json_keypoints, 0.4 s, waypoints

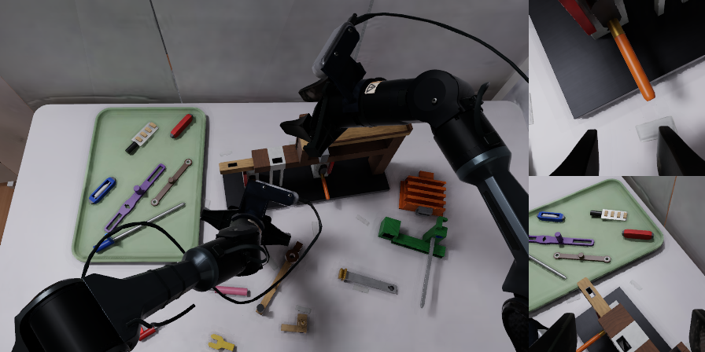R 423 -44 317, 35 69 -63, 88 -47 -3, 62. L 334 41 74, 51 -1 -86, -27 -95 -16, 32. Camera 67 12 864, 41 -1 -91, -1 -100 0
{"right": {"points": [381.6, -126.8, 393.2, 387.3, -24.5, 318.6, 459.4, -63.4, 315.7]}, "left": {"points": [272.8, 41.9, 177.4, 326.9, 16.3, 70.1, 341.2, 66.0, 78.3]}}

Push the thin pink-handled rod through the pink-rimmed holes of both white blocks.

{"right": {"points": [381.6, -126.9, 393.4, 387.1, -24.4, 318.8, 459.7, -63.6, 315.9]}, "left": {"points": [248.7, 35.9, 182.6, 277.5, 31.1, 63.2, 310.9, 67.4, 81.4]}}
